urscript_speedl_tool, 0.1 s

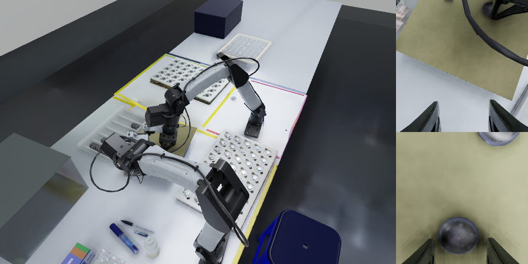R -136 805 690, -24 97 0, -1 0 100, 42. L -186 701 510, -6 80 60, 99 -1 11, 42. Camera 888, 0 73 69, 100 0 0

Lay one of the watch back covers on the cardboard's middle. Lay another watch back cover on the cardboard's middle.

speedl(in_tool([-0.071, 0.125, -0.117, -0.09, -0.05, 0.23]), a=5) # right
rq_move(145) # right
speedl(in_tool([0.000, 0.000, 0.000, 0.00, 0.00, 0.00]), a=5) # left
rq_move(147) # left
